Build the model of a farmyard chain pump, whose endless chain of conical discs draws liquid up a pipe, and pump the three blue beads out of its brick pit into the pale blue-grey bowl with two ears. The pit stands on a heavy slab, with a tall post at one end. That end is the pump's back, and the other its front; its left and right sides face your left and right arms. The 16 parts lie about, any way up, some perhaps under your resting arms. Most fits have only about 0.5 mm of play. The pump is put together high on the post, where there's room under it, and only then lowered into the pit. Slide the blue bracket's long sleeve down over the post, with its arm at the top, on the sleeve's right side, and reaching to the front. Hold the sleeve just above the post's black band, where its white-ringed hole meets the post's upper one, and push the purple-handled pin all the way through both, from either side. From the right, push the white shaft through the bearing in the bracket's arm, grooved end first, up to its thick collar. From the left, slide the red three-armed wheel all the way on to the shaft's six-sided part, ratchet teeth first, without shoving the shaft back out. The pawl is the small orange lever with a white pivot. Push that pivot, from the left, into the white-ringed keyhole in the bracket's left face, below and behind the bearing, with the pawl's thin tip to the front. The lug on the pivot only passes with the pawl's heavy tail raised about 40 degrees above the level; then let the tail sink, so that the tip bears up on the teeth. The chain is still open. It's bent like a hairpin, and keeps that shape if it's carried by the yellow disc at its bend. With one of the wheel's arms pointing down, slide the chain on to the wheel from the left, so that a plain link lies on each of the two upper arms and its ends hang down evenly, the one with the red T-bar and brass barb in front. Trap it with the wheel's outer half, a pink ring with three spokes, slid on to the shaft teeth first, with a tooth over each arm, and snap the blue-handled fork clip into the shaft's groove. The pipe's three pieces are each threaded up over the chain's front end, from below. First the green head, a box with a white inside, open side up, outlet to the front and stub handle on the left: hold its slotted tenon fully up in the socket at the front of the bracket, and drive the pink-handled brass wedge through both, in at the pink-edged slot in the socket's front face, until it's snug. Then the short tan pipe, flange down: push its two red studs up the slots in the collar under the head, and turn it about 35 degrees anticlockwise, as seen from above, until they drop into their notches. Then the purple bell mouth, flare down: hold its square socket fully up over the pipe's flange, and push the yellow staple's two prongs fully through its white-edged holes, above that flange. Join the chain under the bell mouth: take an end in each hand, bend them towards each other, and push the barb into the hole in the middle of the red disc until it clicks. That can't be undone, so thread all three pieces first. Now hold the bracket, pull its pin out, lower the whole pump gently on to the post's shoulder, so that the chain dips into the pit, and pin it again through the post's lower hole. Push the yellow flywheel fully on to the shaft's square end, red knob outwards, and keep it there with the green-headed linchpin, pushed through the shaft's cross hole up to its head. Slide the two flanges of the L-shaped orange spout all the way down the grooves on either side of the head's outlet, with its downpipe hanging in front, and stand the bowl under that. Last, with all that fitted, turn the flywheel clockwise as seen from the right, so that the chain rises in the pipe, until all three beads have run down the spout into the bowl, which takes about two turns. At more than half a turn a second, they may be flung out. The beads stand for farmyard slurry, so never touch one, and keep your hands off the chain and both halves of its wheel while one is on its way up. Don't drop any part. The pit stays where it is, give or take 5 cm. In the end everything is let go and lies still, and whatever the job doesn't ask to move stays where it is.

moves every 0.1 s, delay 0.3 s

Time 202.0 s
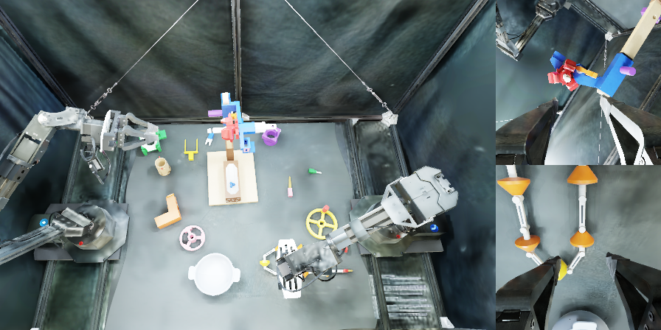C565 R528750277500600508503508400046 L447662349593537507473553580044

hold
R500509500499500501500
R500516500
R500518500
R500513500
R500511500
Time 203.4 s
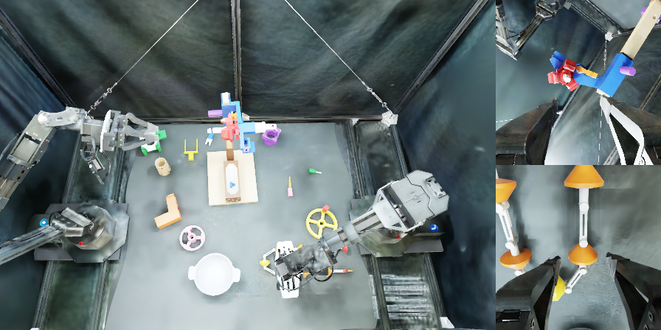C565 R528759277499600506503506400046 L447662349593537507473553580044

hold
hold
hold
hold
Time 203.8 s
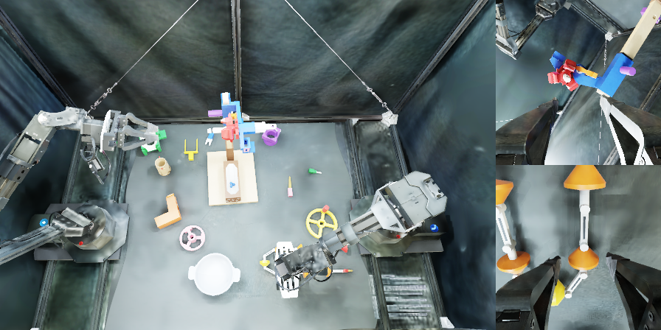C565 R528760277499600506503506400046 L447662349593537507473553580044

R501500500500500500474
R501500500500500500474
R500500500500500500485
R500500500500500500490
R501500500500500500490
R500500500500500500490
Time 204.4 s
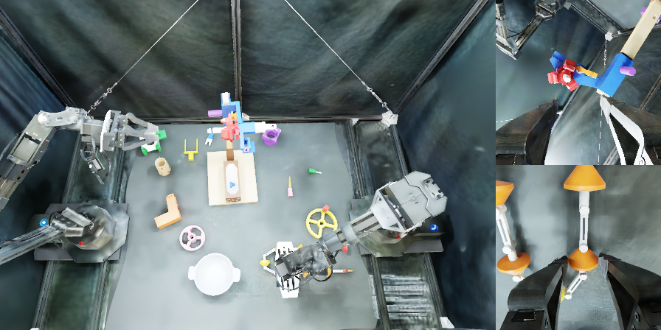C565 R528761277499600506503506400031 L447662349593537507473553580044

R500496500500501502490
R500491500500500504490
R501484500500500508490
R501478499500500511490
R502472497499500513490
R503470496499499514490
R504469496499499515490
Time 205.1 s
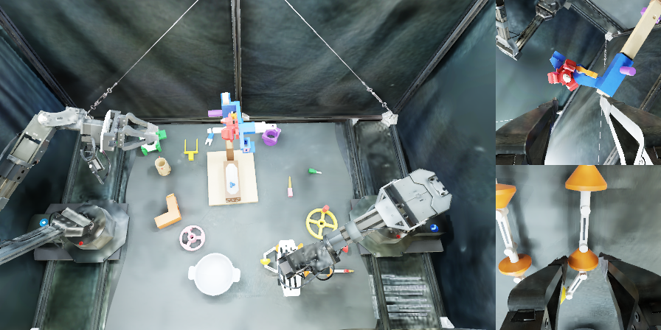C565 R529759279495600506502506400031 L447662349593537507473553580044

R506470496500499515490
R507470498500499515490
R507470497500499515490
R508470497499499515490
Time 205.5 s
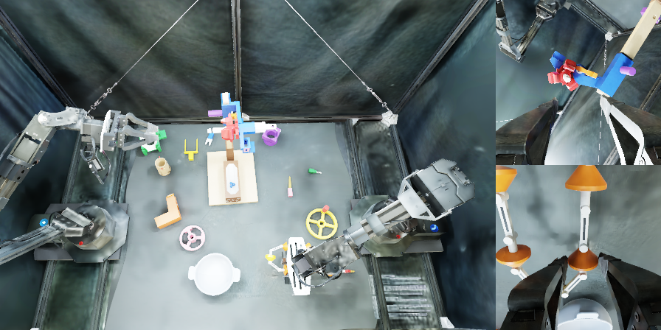C565 R530751278482598505501506400031 L447662349593537507473553580044

R509470497500498515490
R507465497500498511490
R505460496500498508490
R502455498500499505490
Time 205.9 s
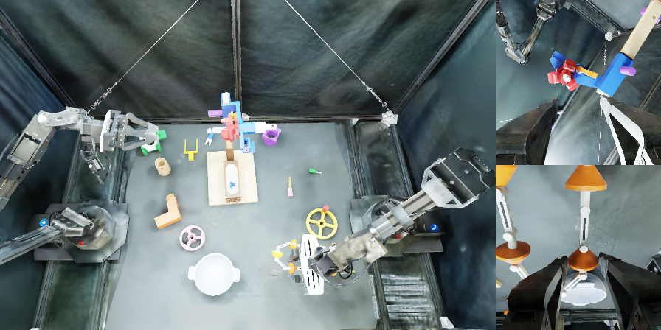C565 R533740279463593505499505400031 L447662349593537507473553580044

R498449496499500504490
R497463494499499503490
R497479494499499503490
R497490494
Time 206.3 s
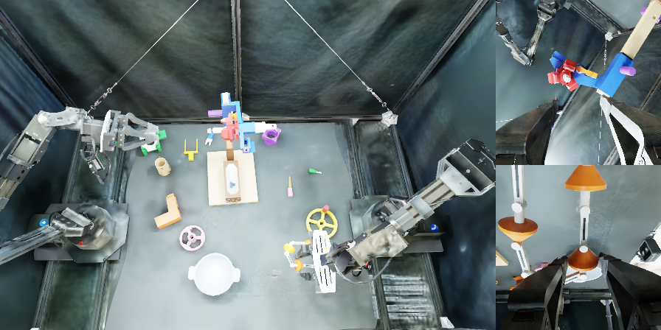C565 R535727279456590505500506400031 L447662349593537507473553580044

R496491494
R496492495
R496492495
R497494496
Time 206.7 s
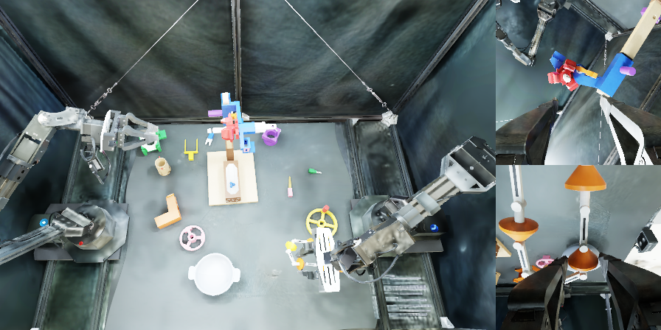C565 R536722279456590506499506400031 L447662349593537507473553580044

R498496497
R499498498
R499498499
hold
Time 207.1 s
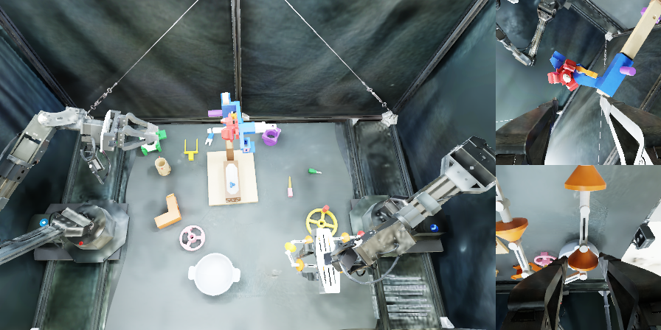C565 R535721278454589505500505400031 L447662349593537507473553580044

hold
hold
hold
hold
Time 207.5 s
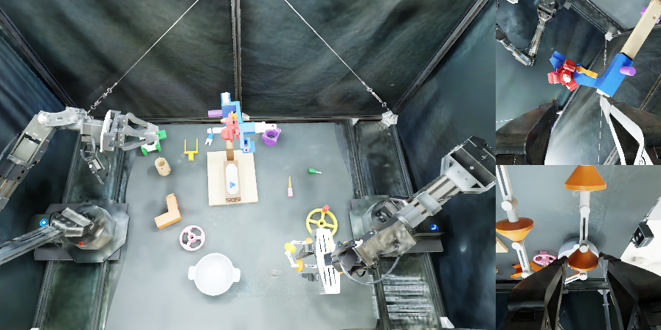C565 R535720278454589504500505400031 L447662349593537507473553580044

hold
hold
hold
hold
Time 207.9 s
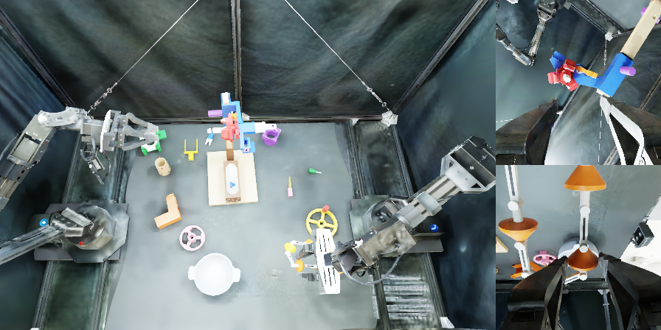C565 R535720278454589504500505400031 L447662349593537507473553580044

hold
hold
hold
hold
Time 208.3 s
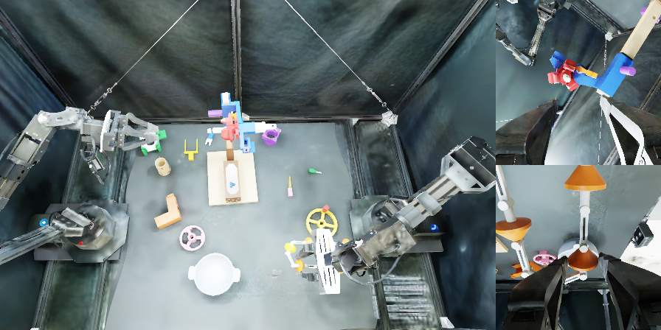C565 R535720278454589504500505400031 L447662349593537507473553580044

hold
hold
hold
hold
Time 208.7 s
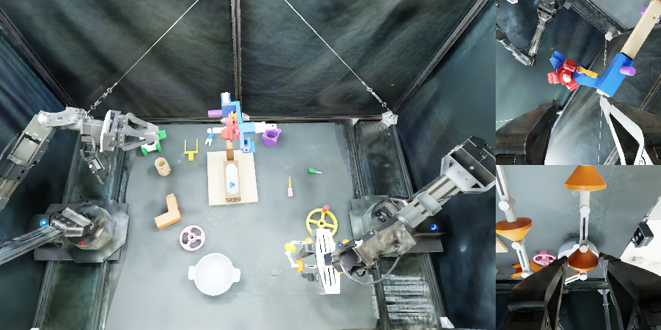C565 R535720278454589504500505400031 L447662349593537507473553580044

hold
hold
hold
hold
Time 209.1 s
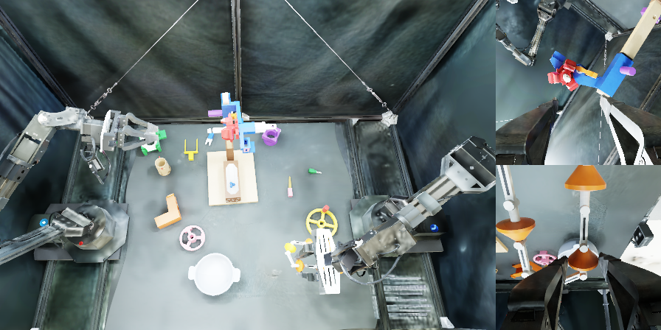C565 R535720278454589504500505400031 L447662349593537507473553580044

hold
hold
hold
hold
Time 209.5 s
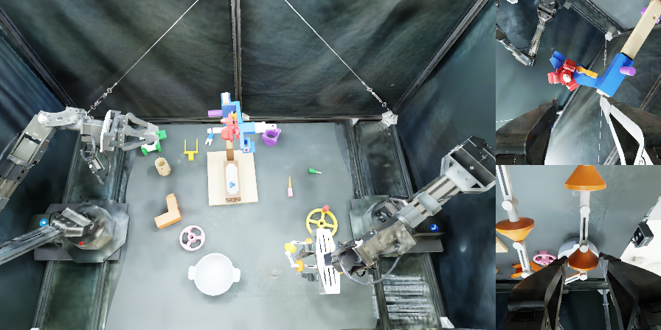C565 R535720278454589504500505400031 L447662349593537507473553580044

hold
L504498494505506500500
L508496488511512500500
R487494505502503504490 L509495485513515501500
R474488511505506508490 L509494485512514501500
R471487513506507509490 L508495489509511500500
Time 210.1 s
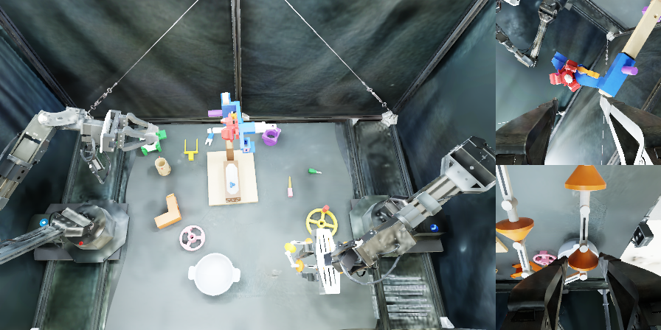C565 R535720278454589504500505400031 L447661348593537505476550583044

R468485515507507510490 L508496489510511500500
R465483516507508512490 L508496488511512501500
R468484514506507511490 L507496489510512501500
R468482514506507512490 L507497489510512501500
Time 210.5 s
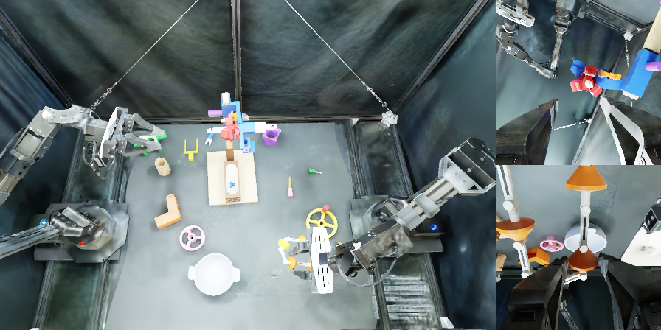C565 R528716280447584510494509401031 L451659343593538495489538592044

R466480515506507513490 L507496489511512501500
R469481512506506512490 L507496490510511501500
R469479512505506513490 L507496488510512500500
R467476512505506514490 L508497488511513501500
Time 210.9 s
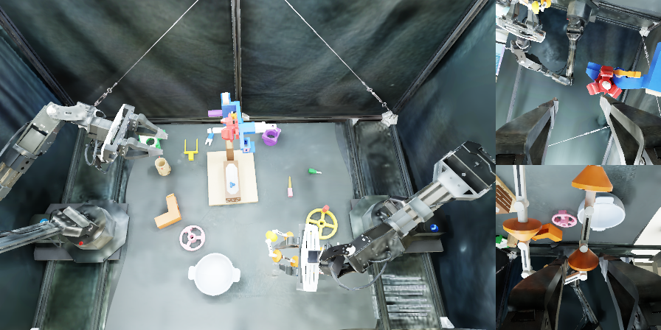C565 R517709284437575520484513402031 L454658339591540487502527596044

R470477511505505512490 L507497489510511501500
R470475510505505513490 L507497489511511501500
R469473510505505515490 L507497489512512500500
R473476509505504513490 L507496489510512500500
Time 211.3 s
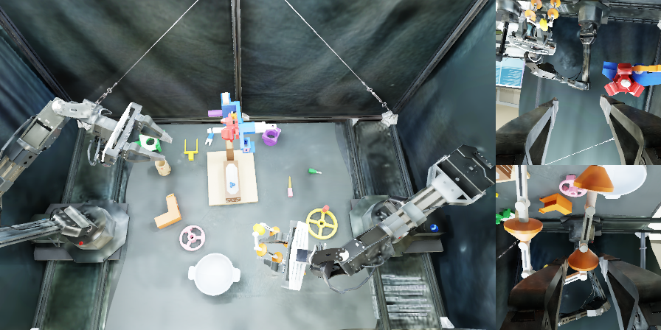C565 R507701286427563528475513404031 L457656335588542479516515598044

R473474509505504514490 L507497489511512501500
R471469508505504516490 L507496488512513501500
R475473508504503514490 L506497490511511500500
R475471506504502514490 L506497489511511500500
